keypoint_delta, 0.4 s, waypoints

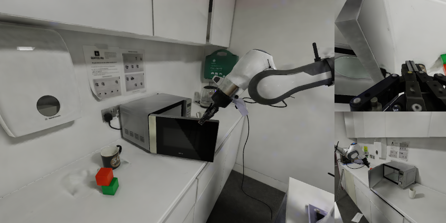R 155 277 594, -49 85 19, -38 -2 -93, 1. Camera 549, 0 36 93, 100 0 0

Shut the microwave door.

R516532548506500511501501503
